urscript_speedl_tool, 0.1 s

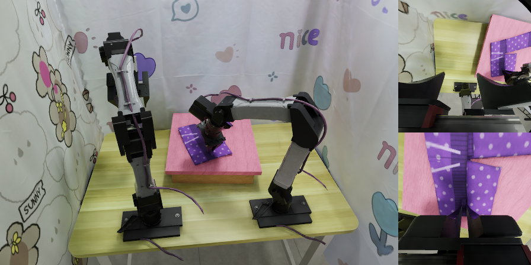R 44 715 747, -17 88 45, 93 -2 38, 12. L -235 527 778, -5 87 49, 99 -1 13, 87. Camera 841, 0 65 76, 100 0 0

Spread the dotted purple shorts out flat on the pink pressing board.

speedl(in_tool([0.066, 0.024, -0.062, 0.25, 0.41, -0.11]), a=5) # right
rq_move(255) # right
speedl(in_tool([0.000, 0.000, 0.000, 0.00, 0.00, 0.00]), a=5) # left
rq_move(0) # left
